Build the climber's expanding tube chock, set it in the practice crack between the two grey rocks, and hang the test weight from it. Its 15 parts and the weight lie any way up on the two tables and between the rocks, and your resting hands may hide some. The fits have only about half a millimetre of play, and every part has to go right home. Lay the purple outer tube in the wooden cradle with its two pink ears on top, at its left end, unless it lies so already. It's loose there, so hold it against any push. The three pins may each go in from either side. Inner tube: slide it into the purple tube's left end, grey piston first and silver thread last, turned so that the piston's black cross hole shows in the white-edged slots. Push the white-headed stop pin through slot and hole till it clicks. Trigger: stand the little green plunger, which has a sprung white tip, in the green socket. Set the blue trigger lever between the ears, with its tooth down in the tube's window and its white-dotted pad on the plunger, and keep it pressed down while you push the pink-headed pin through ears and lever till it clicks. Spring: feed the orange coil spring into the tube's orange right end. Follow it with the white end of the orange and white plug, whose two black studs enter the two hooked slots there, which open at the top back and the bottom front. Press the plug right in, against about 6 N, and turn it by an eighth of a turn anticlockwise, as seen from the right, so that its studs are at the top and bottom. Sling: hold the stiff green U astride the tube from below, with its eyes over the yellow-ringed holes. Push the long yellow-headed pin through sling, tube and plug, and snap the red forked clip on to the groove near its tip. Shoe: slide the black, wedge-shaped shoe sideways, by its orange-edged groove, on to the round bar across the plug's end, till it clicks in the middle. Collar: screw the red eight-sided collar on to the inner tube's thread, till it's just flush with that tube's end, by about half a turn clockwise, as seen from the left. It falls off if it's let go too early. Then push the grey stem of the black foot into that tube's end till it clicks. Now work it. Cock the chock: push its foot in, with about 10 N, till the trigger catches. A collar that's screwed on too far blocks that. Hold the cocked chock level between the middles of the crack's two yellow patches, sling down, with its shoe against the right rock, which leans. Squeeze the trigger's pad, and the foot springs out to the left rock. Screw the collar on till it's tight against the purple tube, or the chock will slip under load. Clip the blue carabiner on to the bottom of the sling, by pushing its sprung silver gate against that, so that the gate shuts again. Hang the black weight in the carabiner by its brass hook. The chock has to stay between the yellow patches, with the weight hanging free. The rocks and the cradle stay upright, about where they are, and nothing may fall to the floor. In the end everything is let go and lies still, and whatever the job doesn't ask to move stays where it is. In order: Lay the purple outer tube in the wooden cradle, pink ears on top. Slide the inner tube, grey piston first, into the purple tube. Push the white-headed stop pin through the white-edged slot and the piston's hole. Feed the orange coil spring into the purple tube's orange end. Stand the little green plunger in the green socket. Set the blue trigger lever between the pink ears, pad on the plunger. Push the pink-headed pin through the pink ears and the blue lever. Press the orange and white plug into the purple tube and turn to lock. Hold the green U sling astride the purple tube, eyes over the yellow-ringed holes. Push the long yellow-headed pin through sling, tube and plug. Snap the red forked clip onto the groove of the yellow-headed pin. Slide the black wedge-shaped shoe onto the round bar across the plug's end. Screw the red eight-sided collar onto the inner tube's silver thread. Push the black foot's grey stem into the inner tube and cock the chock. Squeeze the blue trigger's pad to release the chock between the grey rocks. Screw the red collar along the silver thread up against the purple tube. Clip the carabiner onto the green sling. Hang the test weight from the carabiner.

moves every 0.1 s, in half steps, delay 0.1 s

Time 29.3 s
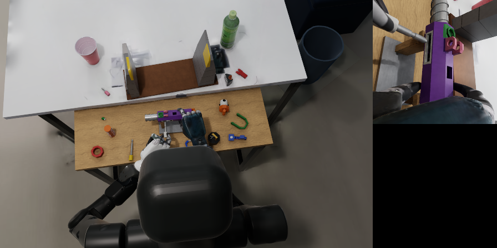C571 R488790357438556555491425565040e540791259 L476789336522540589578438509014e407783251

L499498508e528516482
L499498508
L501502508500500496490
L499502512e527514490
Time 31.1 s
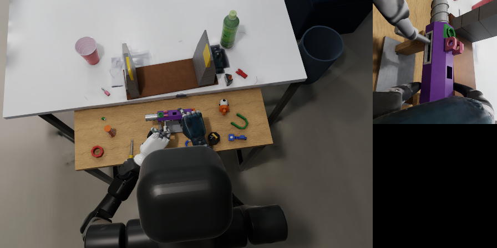C571 R488790357438556555491425565040e540791259 L475789342523539589577437508014e416787250

L496498524e517504512
R498500496 L492500525e519506510
R495500491 L490500527498494500490
R491500489 L487500531498494502490
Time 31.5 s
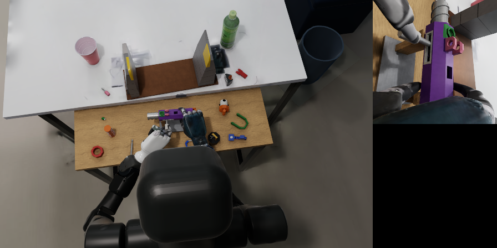C571 R489790357439556556492425566040e540791260 L477789344526539588577436505014e418788252

R489500487 L485500531498494502490
R491500487 L484500527498492502490
R491500489 L482502522498492502490
R489500493 L481504514498492502490
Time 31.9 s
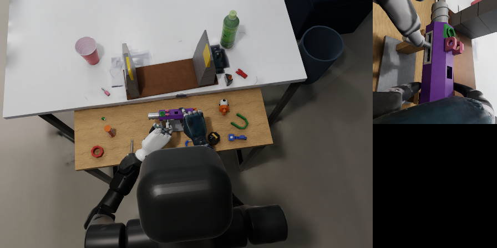C571 R489790357439556556492425566040e540791259 L478789346527540588577437505014e418788253

R488498497 L479504510498492502490
R488498497 L479504510498492502490
R488498495 L483504509498494502490e509504495
R492498495 L494504503e509504495
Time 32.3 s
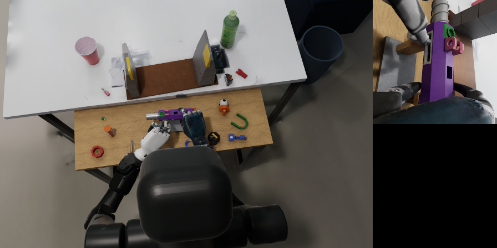C571 R489790357439556556491425566040e540791260 L476789347524540588578437508014e419788253

R492498495 L496502502
R492498495
R492498495
R492498497
R492498497
